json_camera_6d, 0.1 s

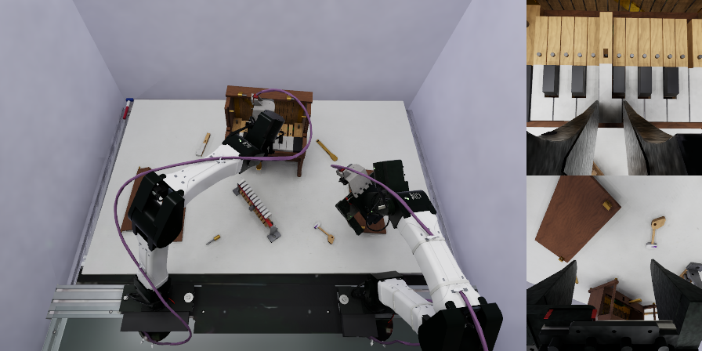R 279 105 902, -21 7 97, -77 61 -21, 93. L -4 -108 990, 7 -42 90, 100 7 -4, 21. Camera 971, 1 -51 -86
{"right": {"position": [0.279, 0.105, 0.902], "rotation": [0.607, 0.790, 0.080, -0.765, 0.609, -0.209], "gripper": 0.093}, "left": {"position": [-0.004, -0.108, 0.990], "rotation": [0.048, -0.904, -0.426, 0.996, 0.074, -0.045], "gripper": 0.021}}

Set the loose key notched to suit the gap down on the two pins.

{"right": {"position": [0.279, 0.105, 0.902], "rotation": [0.607, 0.791, 0.080, -0.765, 0.609, -0.208], "gripper": 0.093}, "left": {"position": [-0.004, -0.108, 0.990], "rotation": [0.048, -0.904, -0.426, 0.996, 0.074, -0.045], "gripper": 0.034}}
